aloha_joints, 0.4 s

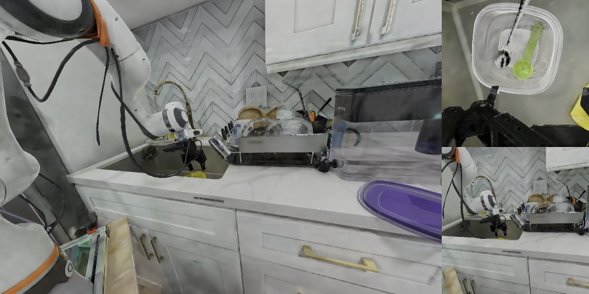R joints -9 18 37 -127 -36 136 33, 491 212 -64, 9 -21 -97, -35 91 -23, 88. Camera 239 -397 275, 53 78 -33, 80 -59 -12
[-0.157, 0.311, 0.641, -2.224, -0.630, 2.376, 0.568, 1.00]

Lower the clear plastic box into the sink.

[-0.178, 0.280, 0.661, -2.247, -0.607, 2.375, 0.543, 1.00]
